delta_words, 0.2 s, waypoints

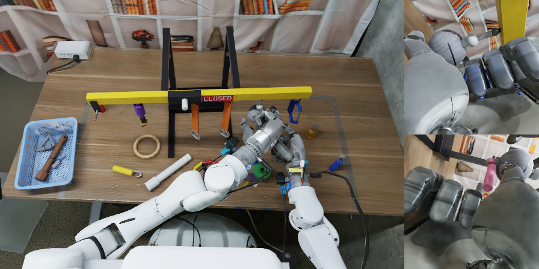R 204 792 478, -79 0 61, -53 -49 -69, 36, tips -57 -138 237, -56 -183 236, -27 -142 137, -6 -144 132, 16 -145 128. L 167 748 503, -20 20 96, 90 -36 26, 79, tips -59 125 228, -60 218 228, -21 153 128, -1 156 123, 20 157 118. Camera 1015, 0 87 50, 100 0 0

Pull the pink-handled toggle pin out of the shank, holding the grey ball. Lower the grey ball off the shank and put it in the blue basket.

R right 0 tipaway 0 close 1i500500500 L left 2 down 1 away 1 tipaway 0 open 3t500501500i500499500m500500500l500500500
